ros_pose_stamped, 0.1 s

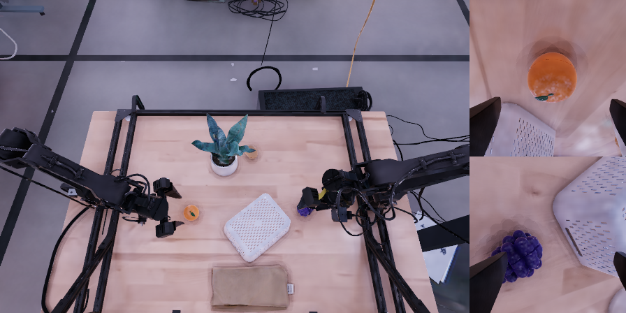R -42 -223 96, -17 53 -83, -8 83 55, 79. L -47 190 79, 10 -52 -85, 98 19 0, 79. Camera -257 4 932, 42 1 -91, 1 -100 -1
right_pose: {position: {x: -0.0419, y: -0.2230, z: 0.0957}, orientation: {x: 0.063, y: -0.954, z: -0.284, w: 0.069}}
right_gripper: {position: 0.0785}
left_pose: {position: {x: -0.0469, y: 0.1900, z: 0.0787}, orientation: {x: 0.612, y: 0.741, z: -0.176, w: 0.213}}
left_gripper: {position: 0.0786}

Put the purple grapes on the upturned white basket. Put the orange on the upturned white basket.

right_pose: {position: {x: -0.0302, y: -0.2297, z: 0.0955}, orientation: {x: -0.077, y: -0.963, z: -0.224, w: 0.128}}
right_gripper: {position: 0.0798}
left_gripper: {position: 0.0798}
